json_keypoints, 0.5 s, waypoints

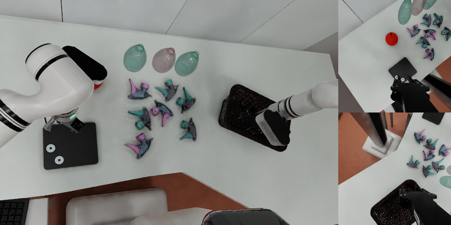R 299 -330 175, 0 0 -100, 87 49 0, 40. L 311 231 177, 0 0 -100, -57 -82 0, 32. Camera 158 207 861, 24 -35 -91, -10 -94 34
{"right": {"points": [299.3, -330.0, 295.0, 273.0, -344.3, 175.0, 325.7, -314.9, 175.1]}, "left": {"points": [311.6, 231.2, 296.6, 296.4, 209.5, 176.7, 326.4, 252.3, 176.5]}}

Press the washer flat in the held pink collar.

{"done": true}
